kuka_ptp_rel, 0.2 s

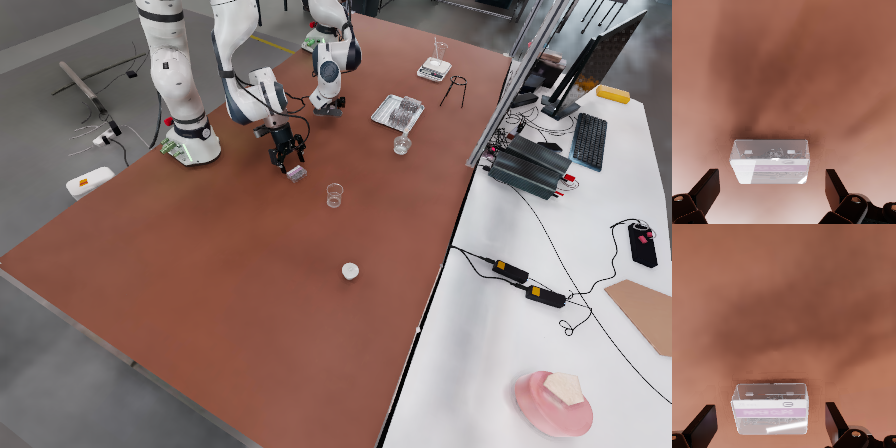R joints 46 9 -33 -155 -118 172 -34, 367 -431 30, 39 -12 -91, 26 96 -2, 89. L joints -73 69 20 -49 -14 78 9, 292 -2 30, -25 55 -80, -91 -41 0, 89. Camera 860 -1152 860, -22 55 -81, 89 46 7

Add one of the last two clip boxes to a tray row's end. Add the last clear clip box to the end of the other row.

R: PTP_REL {A1 -0.28, A2 0.02, A3 0.51, A4 0.14, A5 -1.64, A6 -0.13, A7 1.72}
R: GRIP(89.4)
L: PTP_REL {A1 0.05, A2 0.11, A3 0.01, A4 0.28, A5 -0.03, A6 -0.10, A7 -0.01}
